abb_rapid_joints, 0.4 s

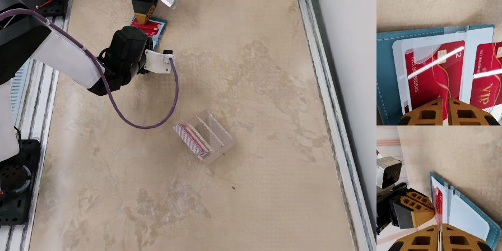R joints 42 113 45 37 -28 76, 291 63 51, 26 85 -46, -16 -43 -89, 0. L joints -4 112 61 -50 44 15, 270 170 26, -19 -67 -71, -20 -69 70, 0. Camera 382 -537 753, 2 44 -90, 100 -3 1
T_ROB_R: MoveAbsJ [42.2,113.1,45.0,37.3,-27.6,75.7], vmax, fine, tool0;
T_ROB_R: g_MoveTo 0.0;
T_ROB_L: MoveAbsJ [-4.1,111.6,60.5,-49.9,43.6,15.1], vmax, fine, tool0;
T_ROB_L: g_MoveTo 0.0;

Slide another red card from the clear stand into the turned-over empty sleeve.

T_ROB_R: MoveAbsJ [41.7,115.1,45.6,40.0,-28.0,75.4], vmax, fine, tool0;
T_ROB_L: MoveAbsJ [-4.9,112.0,60.8,-49.2,41.1,14.8], vmax, fine, tool0;
